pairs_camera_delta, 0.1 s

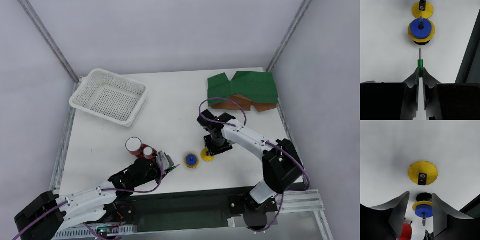R 138 138 942, 13 44 89, 31 83 -46, 45. L -40 210 888, 80 -18 58, 48 77 -42, 9. Camera 959, 0 -48 -88

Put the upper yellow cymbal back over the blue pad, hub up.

R: position x=+2 y=+0 z=+6 rotation rx=-0.5 ry=-0.4 rz=+3.6 grip=-1 | L: position x=+0 y=+0 z=+0 rotation rx=+0.1 ry=+0.0 rz=+0.1 grip=-9
